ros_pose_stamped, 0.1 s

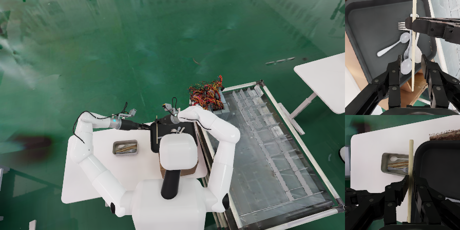R 540 82 433, 31 57 -76, 16 -82 -55, 4. L 490 125 446, 18 -75 -64, -22 -66 72, 29. Camera -107 -27 1581, 52 0 -85, -3 -100 -2
right_pose: {position: {x: 0.5396, y: 0.0822, z: 0.4325}, orientation: {x: -0.938, y: -0.029, z: -0.175, w: 0.296}}
right_gripper: {position: 0.0044}
left_pose: {position: {x: 0.4898, y: 0.1252, z: 0.4462}, orientation: {x: 0.902, y: -0.064, z: 0.127, w: 0.407}}
left_gripper: {position: 0.0294}

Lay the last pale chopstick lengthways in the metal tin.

right_pose: {position: {x: 0.5396, y: 0.0821, z: 0.4324}, orientation: {x: -0.938, y: -0.029, z: -0.176, w: 0.296}}
right_gripper: {position: 0.0000}
left_pose: {position: {x: 0.4890, y: 0.1186, z: 0.4508}, orientation: {x: 0.900, y: -0.056, z: 0.122, w: 0.415}}
left_gripper: {position: 0.0290}
